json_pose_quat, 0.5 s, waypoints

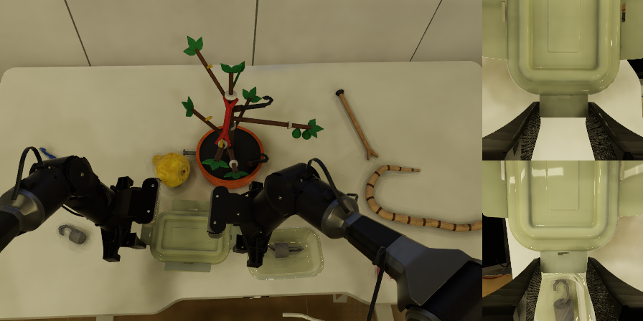R 282 -18 95, 2 30 -95, 100 -2 1, 41. L 286 162 93, 0 -33 -94, -100 3 -1, 41. Camera -2 0 855, 50 -2 -86, 1 -100 3
{"right": {"position": [0.282, -0.018, 0.095], "rotation": [0.103, -0.706, -0.691, -0.115], "gripper": 0.041}, "left": {"position": [0.286, 0.162, 0.093], "rotation": [0.119, 0.687, -0.706, 0.121], "gripper": 0.041}}

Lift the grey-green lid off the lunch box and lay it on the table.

{"right": {"position": [0.281, 0.021, 0.064], "rotation": [0.107, -0.717, -0.679, -0.117], "gripper": 0.036}, "left": {"position": [0.286, 0.200, 0.062], "rotation": [0.132, 0.682, -0.711, 0.111], "gripper": 0.036}}
